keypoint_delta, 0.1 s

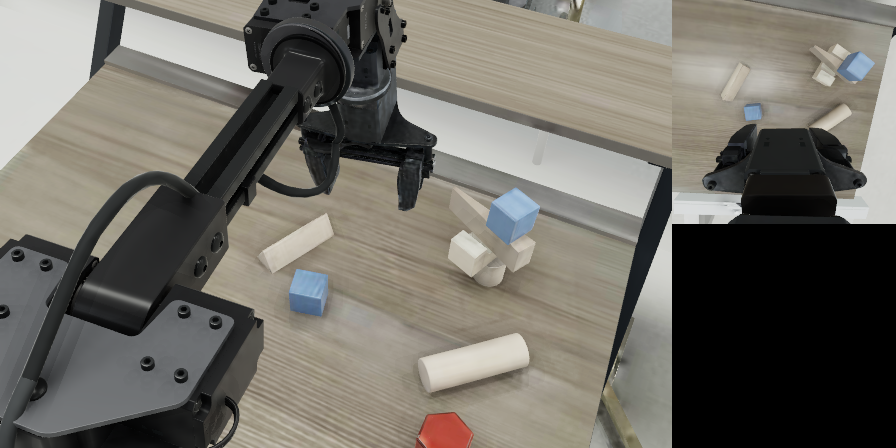R 24 430 392, 10 99 4, 95 -8 -32, 56. Camera 603, 0 78 63, 100 0 0

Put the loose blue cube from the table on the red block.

R497505500497499499498500501
